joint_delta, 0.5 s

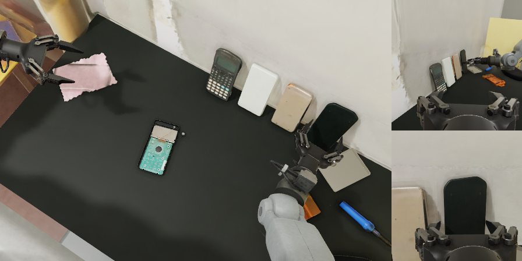R joints -5 39 -81 73 92 38 25, 677 -344 92, 96 -1 -27, -2 -100 -5, 89. L joints 52 -8 8 -92 -65 -16 51, 423 257 253, 39 -88 -28, -90 -43 9, 89. Camera 139 -261 1117, 32 20 -93, 53 -85 0

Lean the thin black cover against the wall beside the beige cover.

R482354538676409484552501 L500500500500500500500501
